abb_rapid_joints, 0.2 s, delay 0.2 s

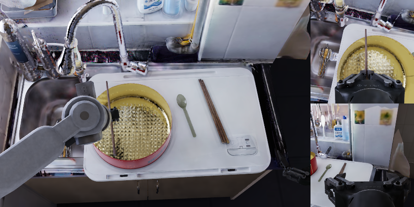R joints -105 58 71 134 41 -33 -22, 421 -348 160, 93 24 -27, 25 -97 2, 102. L joints 150 35 -117 -106 -159 25 -70, 552 180 129, 43 -9 -90, 11 -98 15, 6. Camera 95 64 1095, 46 -2 -89, -5 -100 0
T_ROB_R: MoveAbsJ [-104.8,58.3,71.2,133.7,40.9,-33.2,-22.0], vmax, fine, tool0;
T_ROB_R: g_MoveTo 101.8;
T_ROB_L: MoveAbsJ [150.3,34.6,-116.5,-105.8,-159.1,25.3,-70.2], vmax, fine, tool0;
T_ROB_L: g_MoveTo 6.0;

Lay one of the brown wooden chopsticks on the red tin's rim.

T_ROB_L: MoveAbsJ [150.3,30.7,-112.9,-107.6,-155.2,26.8,-65.0], vmax, fine, tool0;
T_ROB_L: g_MoveTo 0.0;
